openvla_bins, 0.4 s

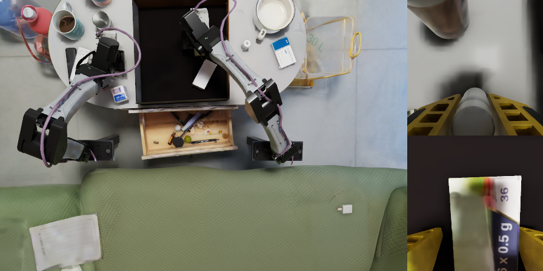R -15 -370 1047, -10 -40 91, 99 -12 5, 83. L -332 -303 1032, -6 -56 83, 100 0 7, 29. Camera 1101, 7 8 -99

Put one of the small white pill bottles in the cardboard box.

141 134 71 128 128 127 227 145 123 78 126 126 143 62
